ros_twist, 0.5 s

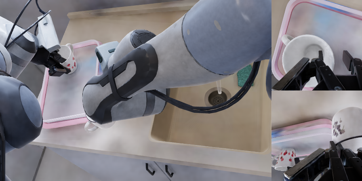R 503 246 143, 24 59 -77, -91 41 3, 7. L 709 381 110, 18 -22 -96, -97 -18 -14, 43. Camera 7 -13 856, 55 17 -81, -16 -94 -31

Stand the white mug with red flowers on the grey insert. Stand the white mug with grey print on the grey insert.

right_twist: {linear: {x: 0.074, y: 0.055, z: 0.059}, angular: {x: -0.01, y: 0.00, z: -0.25}}
right_gripper: {position: 0.000}
left_twist: {linear: {x: -0.016, y: 0.048, z: 0.108}, angular: {x: 0.00, y: 0.00, z: 0.00}}
left_gripper: {position: 0.042}
